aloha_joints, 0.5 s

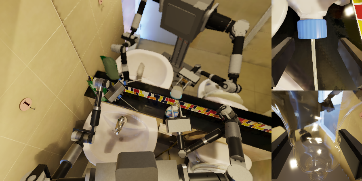R joints -33 66 -41 -111 124 -116 117, 443 -274 164, 97 3 22, -3 100 0, 42. L joints 36 100 99 67 -9 -108 121, 597 110 44, 19 -18 -96, 64 -72 26, 43. Camera 29 -2 1153, 49 -1 -87, -4 -100 -1
[0.633, 1.750, 1.720, 1.170, -0.160, -1.882, 2.111, 0.52, -0.572, 1.148, -0.708, -1.940, 2.160, -2.016, 2.037, 0.51]

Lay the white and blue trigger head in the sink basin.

[0.632, 1.728, 1.748, 1.118, -0.196, -1.829, 2.103, 0.53, -0.572, 1.148, -0.708, -1.940, 2.160, -2.017, 2.037, 0.43]
